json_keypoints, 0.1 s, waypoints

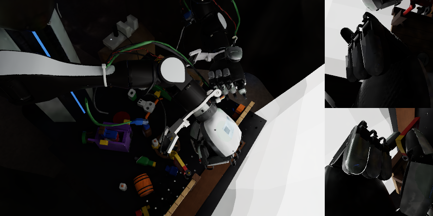R 614 -11 108, 5 16 -99, -100 6 -4, 8, tips 39 88 67, 39 55 71, 24 75 5, 40 72 -8, 55 71 -20. L 581 145 246, 47 -37 80, 64 -48 -60, 53, tips 16 -111 82, 17 -33 85, 14 -73 18, 31 -74 7, 48 -74 -3. Camera 628 -214 665, -28 38 -88, 80 59 0
{"right": {"points": [608.1, -30.4, 226.1, 627.6, -11.9, 108.3, 599.5, -10.2, 107.3], "thumb": [38.9, 87.7, 66.9], "index": [39.1, 54.7, 71.4], "middle": [24.1, 74.7, 5.4], "ring": [39.9, 72.1, -7.8], "little": [55.2, 70.5, -19.6]}, "left": {"points": [524.0, 189.2, 150.6, 603.8, 127.0, 224.6, 557.5, 162.0, 268.3], "thumb": [16.1, -111.3, 82.3], "index": [16.6, -32.7, 85.0], "middle": [14.2, -73.2, 17.7], "ring": [30.9, -73.5, 7.4], "little": [47.8, -73.6, -2.8]}}

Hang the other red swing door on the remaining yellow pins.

{"right": {"points": [607.7, -27.9, 224.8, 622.6, -8.7, 106.8, 602.7, -7.5, 106.2], "thumb": [39.0, 87.8, 66.9], "index": [39.1, 54.6, 71.4]}, "left": {"points": [523.9, 189.0, 150.3, 605.3, 125.4, 222.8, 555.4, 162.6, 269.6], "thumb": [16.3, -110.5, 82.2], "index": [16.6, -33.4, 84.9]}}
